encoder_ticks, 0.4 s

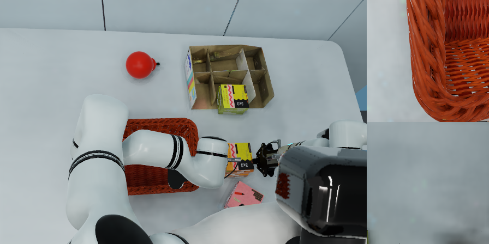R joints 35 84 -160 -103 33 51 -187, 250 -159 50, 22 17 -96, -98 4 -22, 0. L joints -57 -113 160 85 151 55 -9, 252 -48 48, 24 -31 -92, 96 -2 26, 0. Camera 3 205 928, 39 -17 -91, -9 -98 15
2448,3000,231,878,2420,2630,-81,0,1397,763,3864,3013,3761,2669,1944,0

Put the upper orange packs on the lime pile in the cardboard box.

2428,3046,253,908,2408,2646,-108,0,1403,725,3854,2966,3769,2660,1957,0
